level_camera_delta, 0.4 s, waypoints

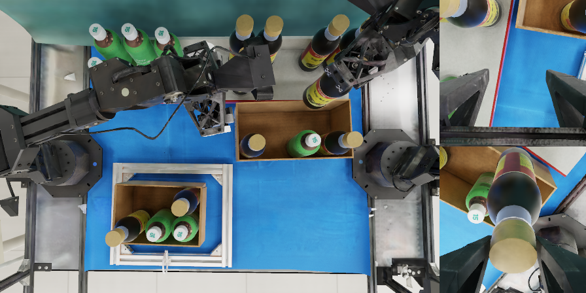R 224 482 162, -1 100 0, 84 1 55, 35. L -8 540 130, 30 94 13, 19 7 -98, 48. Camera 870, -2 100 6, 100 2 0

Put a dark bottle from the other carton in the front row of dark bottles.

R509516550500466499465 L428517360502550520499
